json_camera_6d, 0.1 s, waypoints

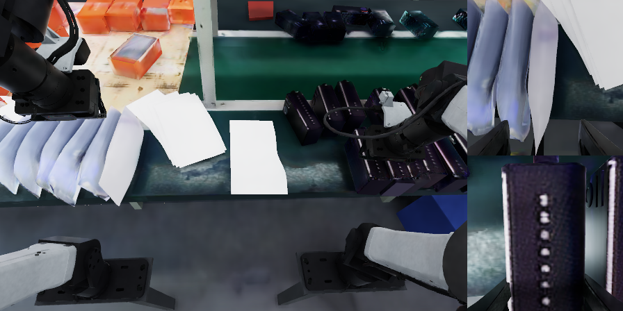R 323 -3 563, -2 28 96, 100 7 0, 46. L -264 -77 434, -6 18 98, 100 -6 7, 50. Camera 549, 2 -57 -82
{"right": {"position": [0.323, -0.003, 0.563], "rotation": [0.068, -0.956, 0.285, 0.998, 0.069, -0.005], "gripper": 0.046}, "left": {"position": [-0.264, -0.077, 0.434], "rotation": [-0.070, -0.983, 0.172, 0.996, -0.059, 0.069], "gripper": 0.050}}

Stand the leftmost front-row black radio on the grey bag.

{"right": {"position": [0.325, -0.011, 0.553], "rotation": [0.066, -0.962, 0.266, 0.998, 0.062, -0.023], "gripper": 0.000}, "left": {"position": [-0.264, -0.078, 0.434], "rotation": [-0.068, -0.983, 0.173, 0.996, -0.057, 0.067], "gripper": 0.050}}
